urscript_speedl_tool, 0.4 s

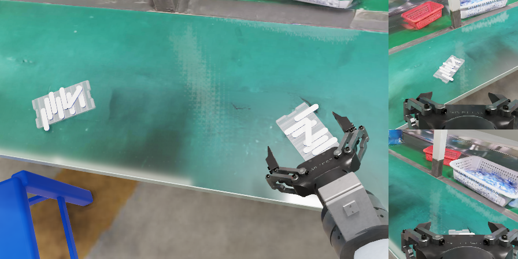R 32 725 275, -25 54 80, 91 -16 39, 103. L -489 719 241, 38 70 61, 77 12 -62, 103. Camera 861, -16 92 36, 98 17 0

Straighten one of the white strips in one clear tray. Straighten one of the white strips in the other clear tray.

speedl(in_tool([-0.011, 0.033, 0.013, 0.32, -0.43, -0.43]), a=5) # right
rq_move(0) # right
speedl(in_tool([0.052, -0.033, 0.069, -0.31, -0.30, 0.56]), a=5) # left
rq_move(0) # left
